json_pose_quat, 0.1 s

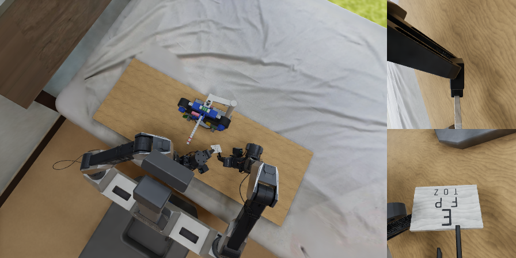R 318 -151 98, -7 69 -72, 51 -59 -62, 17. L 317 -90 112, 70 -38 -60, -47 38 -79, 21. Camera 148 -81 1229, 20 11 -97, 49 -87 0
{"right": {"position": [0.318, -0.151, 0.098], "rotation": [0.368, -0.890, -0.261, -0.068], "gripper": 0.017}, "left": {"position": [0.317, -0.090, 0.112], "rotation": [0.249, -0.416, 0.792, -0.371], "gripper": 0.021}}

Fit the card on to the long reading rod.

{"right": {"gripper": 0.000}, "left": {"position": [0.326, -0.095, 0.104], "rotation": [0.251, -0.416, 0.791, -0.372], "gripper": 0.020}}
